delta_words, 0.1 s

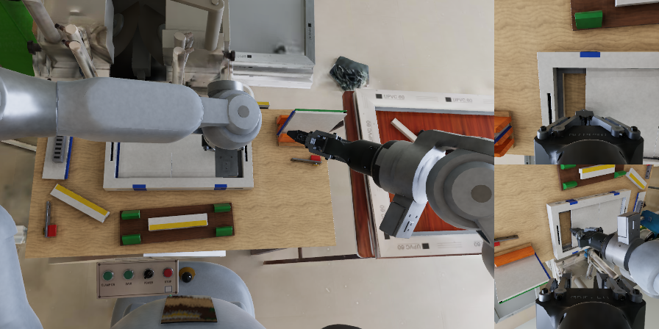R 191 603 228, -48 75 46, -85 -53 -1, 40. L 79 845 279, 8 99 15, -100 9 -4, 0. Camera 1068, 15 95 27, 99 -16 0

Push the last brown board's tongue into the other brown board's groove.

R open 1 L right 9 up 37 tipaway 0
